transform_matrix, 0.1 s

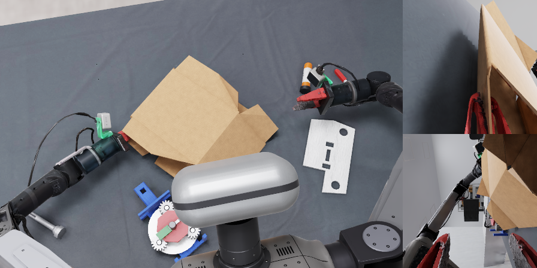R 435 -292 152, -2 100 0, -1 0 -100, 51. L 503 145 65, 47 -86 -17, -49 -42 76, 3. Camera -26 80 1287, 36 -8 -93, -22 -98 0
right matrix: 1.000 -0.010 -0.021 0.435 0.021 -0.001 1.000 -0.292 -0.010 -1.000 -0.001 0.152; gripper: 0.051
left matrix: 0.729 -0.495 0.474 0.503 0.274 -0.424 -0.864 0.145 0.628 0.759 -0.173 0.065; gripper: 0.003

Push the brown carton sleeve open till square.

right matrix: 1.000 -0.010 -0.021 0.434 0.021 -0.001 1.000 -0.292 -0.010 -1.000 -0.001 0.152; gripper: 0.050
left matrix: 0.676 -0.592 0.438 0.504 0.179 -0.445 -0.878 0.130 0.715 0.672 -0.195 0.076; gripper: 0.000
